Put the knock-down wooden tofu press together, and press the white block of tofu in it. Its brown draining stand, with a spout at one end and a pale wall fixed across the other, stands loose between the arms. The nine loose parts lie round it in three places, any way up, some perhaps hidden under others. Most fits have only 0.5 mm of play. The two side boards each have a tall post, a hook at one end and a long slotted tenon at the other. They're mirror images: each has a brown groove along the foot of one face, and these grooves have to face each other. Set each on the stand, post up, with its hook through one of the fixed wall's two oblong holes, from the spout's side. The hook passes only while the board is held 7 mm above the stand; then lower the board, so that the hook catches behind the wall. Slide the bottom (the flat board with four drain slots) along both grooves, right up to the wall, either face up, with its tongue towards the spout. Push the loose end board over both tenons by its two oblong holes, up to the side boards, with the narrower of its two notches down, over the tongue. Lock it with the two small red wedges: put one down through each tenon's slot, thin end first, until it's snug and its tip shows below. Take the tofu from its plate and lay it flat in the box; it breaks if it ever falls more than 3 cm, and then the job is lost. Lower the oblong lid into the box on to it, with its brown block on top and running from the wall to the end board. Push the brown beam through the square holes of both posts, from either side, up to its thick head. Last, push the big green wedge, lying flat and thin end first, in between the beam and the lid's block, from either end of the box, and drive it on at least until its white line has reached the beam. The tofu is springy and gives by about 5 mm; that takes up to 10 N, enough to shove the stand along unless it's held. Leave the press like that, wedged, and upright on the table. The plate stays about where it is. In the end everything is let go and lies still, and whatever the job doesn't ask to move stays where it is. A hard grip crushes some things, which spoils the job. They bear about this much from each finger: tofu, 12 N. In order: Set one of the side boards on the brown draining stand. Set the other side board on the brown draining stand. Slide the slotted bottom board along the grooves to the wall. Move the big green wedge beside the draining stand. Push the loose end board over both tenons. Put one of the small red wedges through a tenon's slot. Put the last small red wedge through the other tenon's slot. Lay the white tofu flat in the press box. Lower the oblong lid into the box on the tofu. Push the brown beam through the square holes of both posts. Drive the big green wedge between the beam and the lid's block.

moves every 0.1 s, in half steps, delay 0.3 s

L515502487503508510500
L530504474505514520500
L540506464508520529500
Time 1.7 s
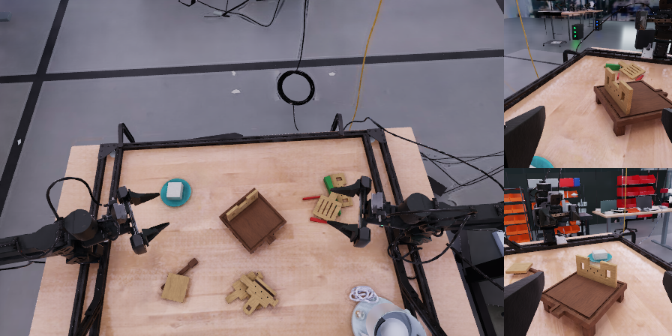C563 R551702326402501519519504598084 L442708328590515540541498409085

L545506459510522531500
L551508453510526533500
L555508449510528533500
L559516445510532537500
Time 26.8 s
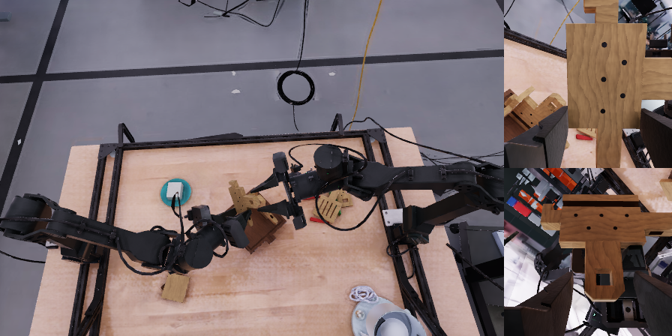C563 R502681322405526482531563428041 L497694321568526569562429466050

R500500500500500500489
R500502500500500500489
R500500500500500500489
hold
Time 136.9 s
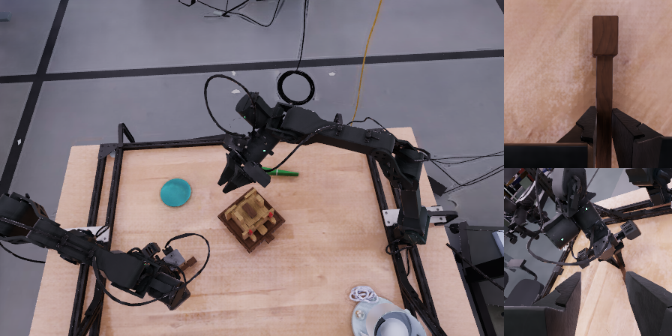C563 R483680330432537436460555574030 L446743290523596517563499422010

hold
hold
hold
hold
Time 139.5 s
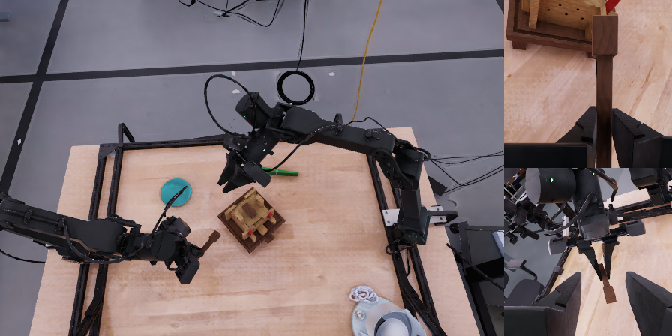C563 R483680330432537436460555574030 L469715302570571510554457428011

L506442532508496474491
L501470516505498486491
L501480512503498490491
L500484508502498494491
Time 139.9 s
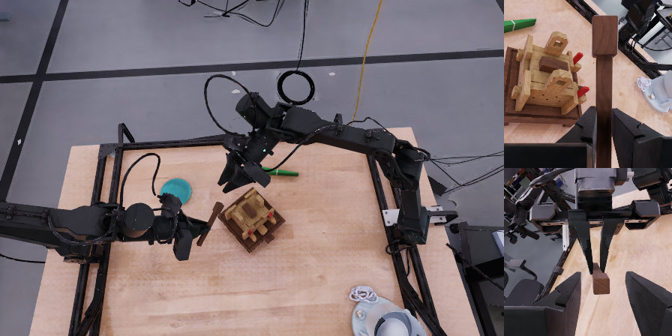C563 R483680330432537436460555574030 L475697312588546516542445428011

L500486508502498494491
L500490504
L500496502
hold
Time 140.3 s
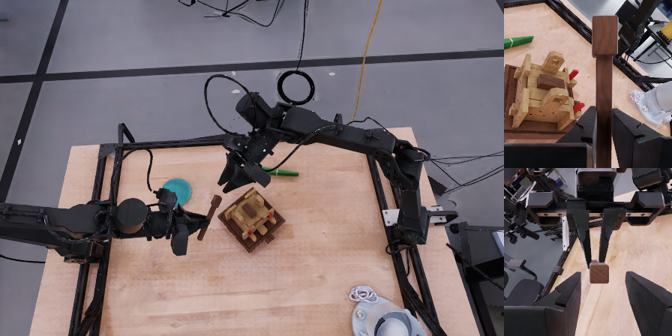C563 R483680330432537436460555574030 L475693315590539518539444427011

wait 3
R489506489498500500500
R475512476
R472516472
R475514476498502500500
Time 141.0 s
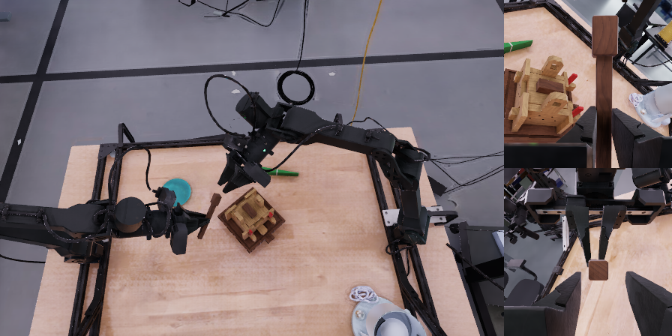C563 R483680330432537436460555574030 L475692315591538519539443427011

R481510483
R485508487
R492504494500500500478
R496502498500500500478
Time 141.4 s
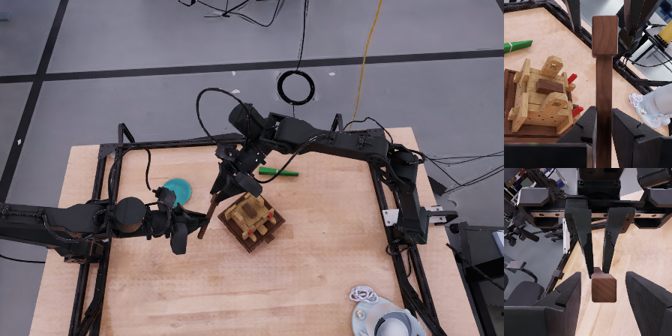C563 R478682325432536436460555573030 L475692315591538519539443427011

R500500502500500500487
R500500504500500500492
R500498502500500502492
R500500502500500500492
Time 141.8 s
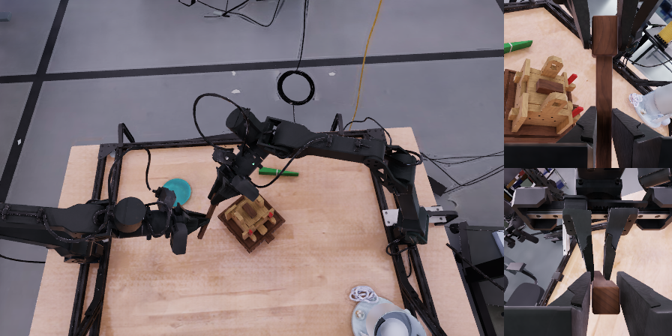C563 R476683323432536436460556573017 L475692315591538519539443427010

hold
hold
hold
hold
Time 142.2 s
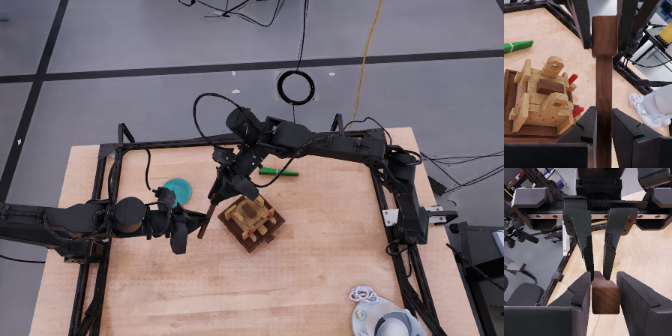C563 R476683323432535436460556573017 L475692315591538519539443427010

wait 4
L500500500498500500514
L500500500500500500510
L500498502500500500507
hold
hold
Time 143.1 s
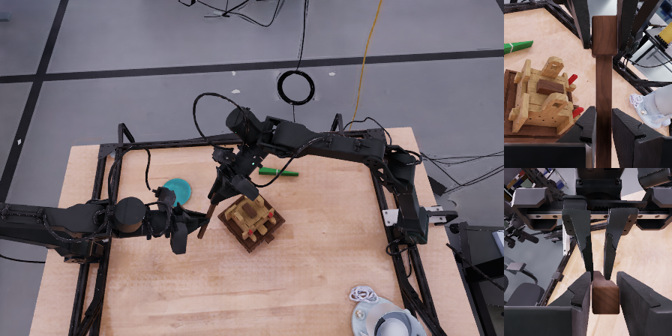C563 R476683323432536436460556573017 L475692315591538519539443427016

hold
L490494497
L480488495
R512502503496504494490 L458484491
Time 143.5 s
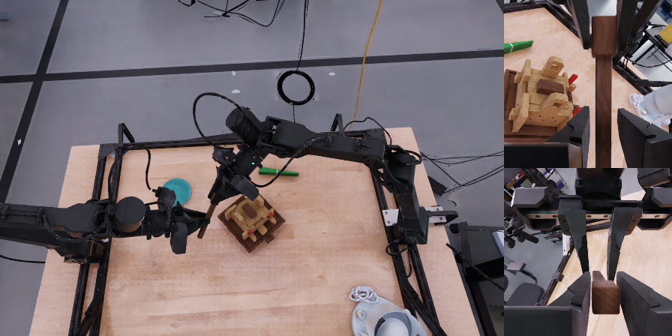C563 R476683323432536436460556573017 L475692315591538519539443427020

R526504508491506487490 L442478491
R549508511481512477490 L434514502526508506500
R565514516474516466490 L433548518549518511500
R591522524461526454490 L434574528565524516500
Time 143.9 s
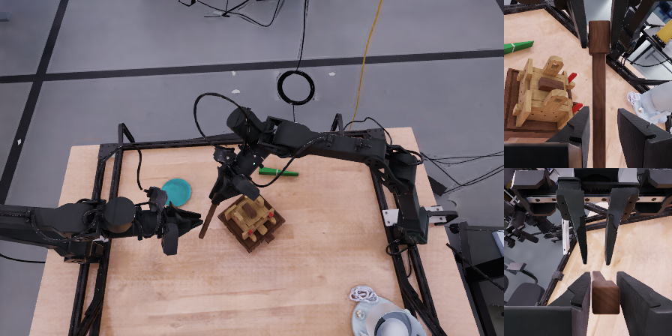C563 R477683323432536436461556573017 L471690314591538518538443427020

R606526532453532443490 L438578526567526516500
R612536539444536436490 L453562521553522511500
R608538541442540434490 L467544516538516508500
R600544542438542434490 L481526509520508505500
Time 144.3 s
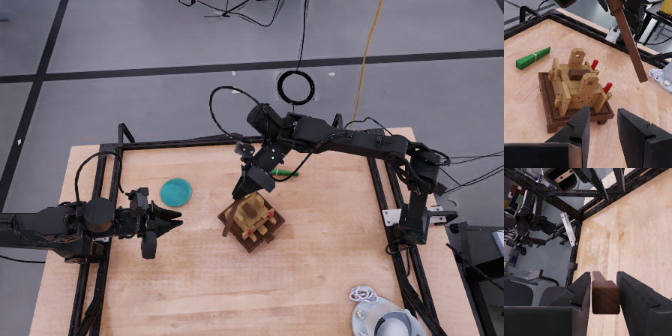C563 R492687328433541438491578562017 L456698317590538520531473409020

R591544546436542436490 L490518503512506503500
R577552549434542438490 L496506502
R567554550434544438490 L498504502
R551558553432544440490
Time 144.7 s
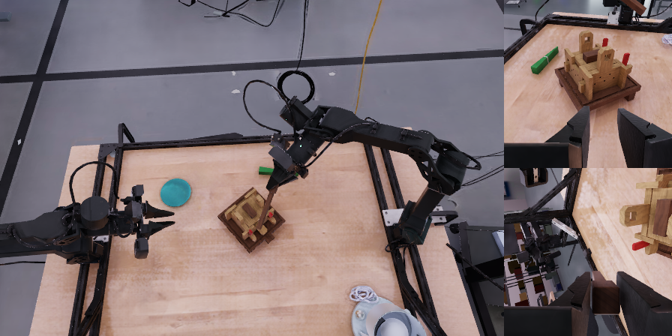C563 R514695336435545439542588520017 L450706320590538519522497402020

R543560557431544442490
R531564558431544446490
R524566560429544446490
R507558547439538454490
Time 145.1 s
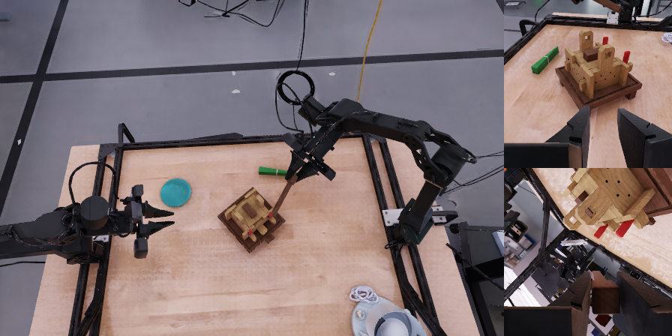C563 R527706347435544438573560466017 L450707320591538519521498402020

R496546534450532465490
R485528509475516480490
R480514493492506492490
R487504491
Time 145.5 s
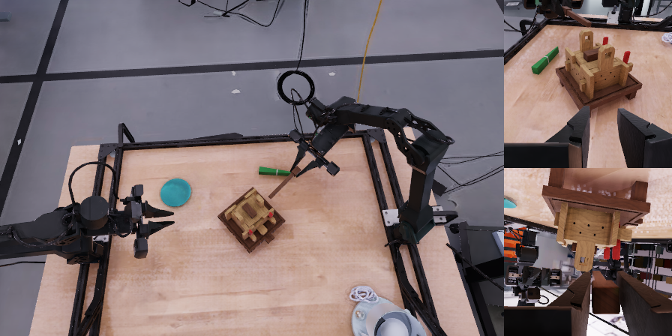C563 R531718357431539438570510429017 L450707320591538519521498402020

R496502498
hold
hold
hold
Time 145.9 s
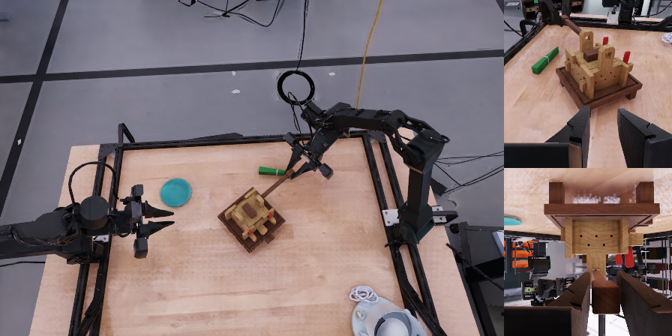C563 R528721357431539439566500425017 L450707320591538519521498402020

hold
R496498498500500498490
R494498498
R496498498
R496500496
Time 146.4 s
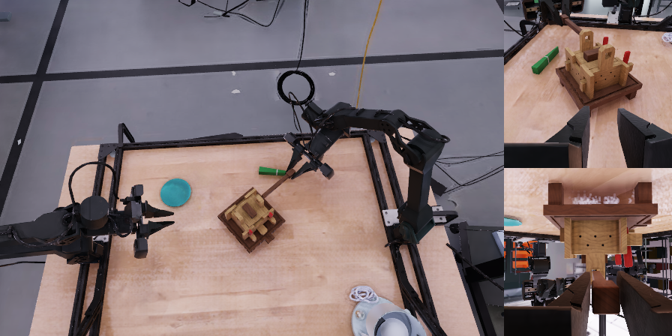C563 R528721357431539439566500425017 L450707320591538519521498402020

R494498496
R494500496
R494500496
R496500496
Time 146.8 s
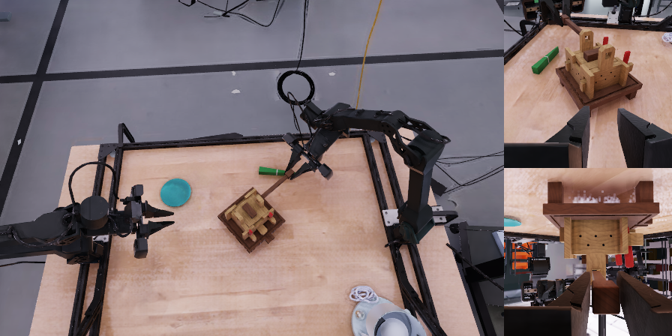C563 R527721356431539439566500425017 L450707320591538519521498402020

R494498496
R494500496
R494500496
R494498496
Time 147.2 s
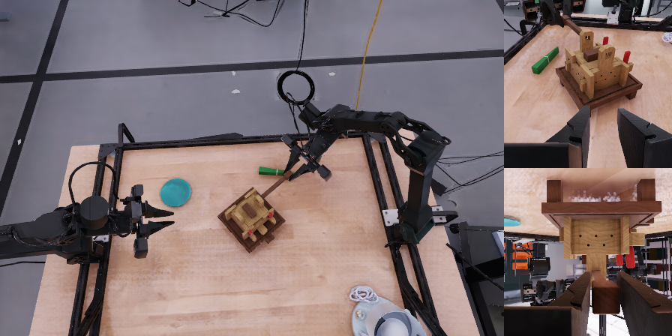C563 R526721355431539439566499425017 L450707320591538519521498402020

hold
hold
hold
hold
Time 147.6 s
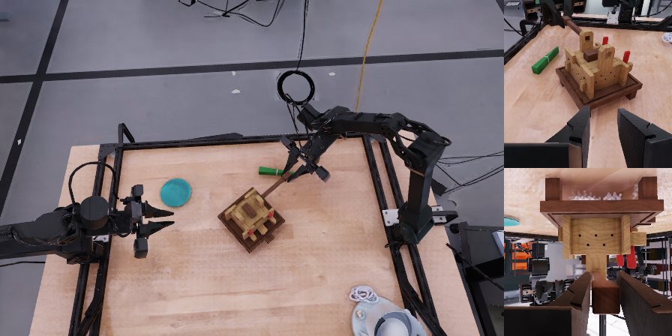C563 R525721354431539439566499425017 L450707320591538519521498402020

R491500491
R479498481
R471498476
R471500476
R473500476
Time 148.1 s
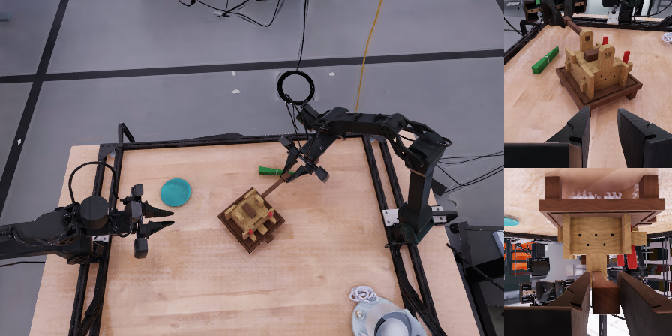C563 R524721353431540439566499425017 L450707320591538519521498402020

R475500476
R475500478
R475502478498500500490
R479500481
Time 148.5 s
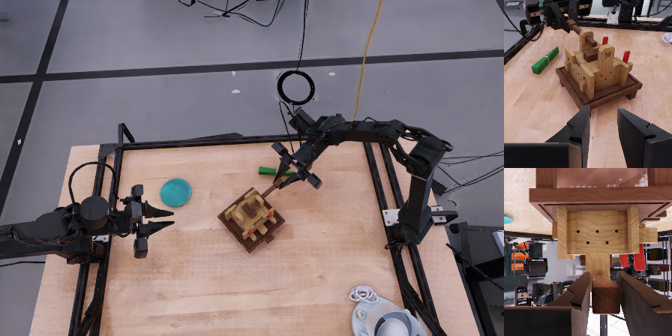C563 R518721348431540439566499425017 L450707320591538519521498402020

R483502485
R487500489
R491500491
R492500494
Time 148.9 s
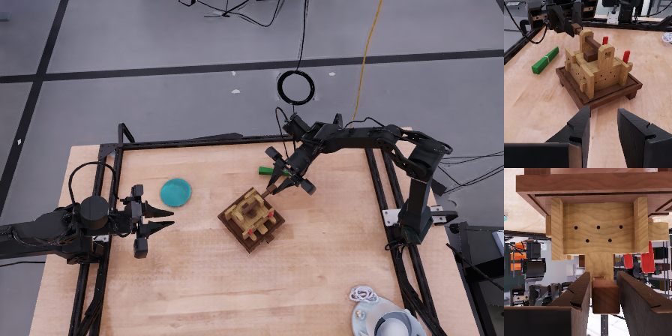C563 R514722344431539439566499425017 L450707320591538519521498402020

R492500496
R492500492
R492500492
R494502494
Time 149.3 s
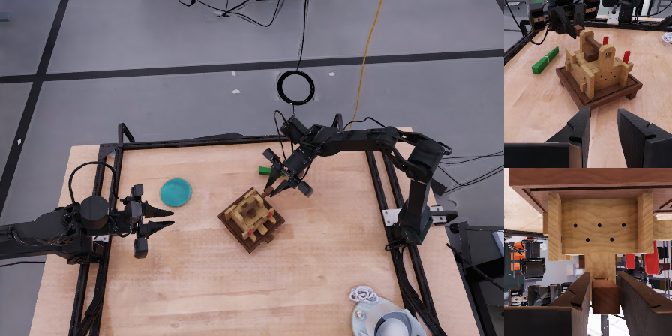C563 R512722343431539439566498425017 L450707320591538519521498402020

R496500496
hold
hold
hold
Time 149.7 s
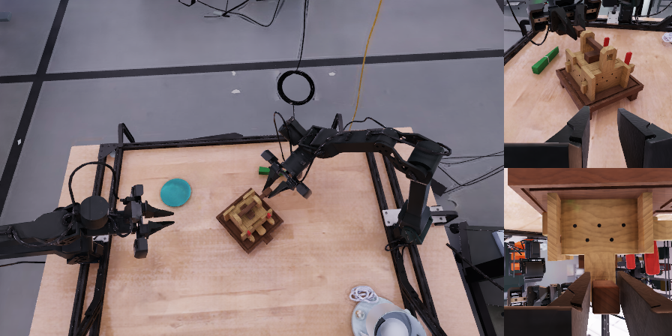C563 R511722342431539439565499424017 L450707320591538519521498402020

R502500502
R504500504
R502500504
R500500504
R498500502
R496500498
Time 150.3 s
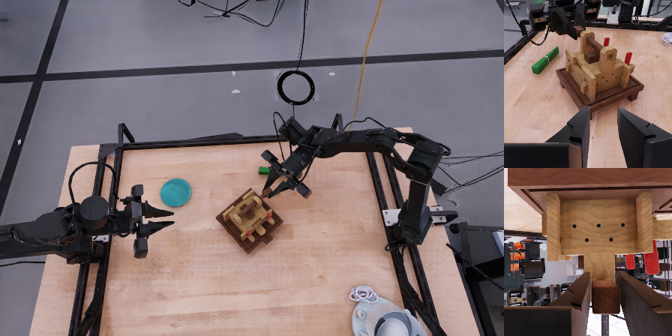C563 R511722342431539439566498425017 L450707320591538519521498402020

R494498498
R494500496
R492500498
R492500494
